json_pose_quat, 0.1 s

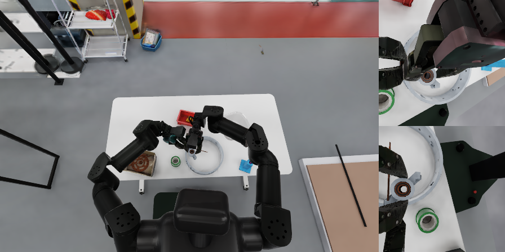R 395 1 108, -39 11 -91, 25 97 0, 42. L 435 43 109, -16 -55 -82, -96 27 0, 8. Camera 69 41 1227, 41 -2 -91, -2 -100 2
{"right": {"position": [0.395, 0.001, 0.108], "rotation": [0.205, -0.125, -0.970, -0.029], "gripper": 0.042}, "left": {"position": [0.435, 0.043, 0.109], "rotation": [0.240, 0.576, -0.760, 0.182], "gripper": 0.008}}

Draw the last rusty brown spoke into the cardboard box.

{"right": {"gripper": 0.000}, "left": {"position": [0.437, 0.055, 0.108], "gripper": 0.000}}
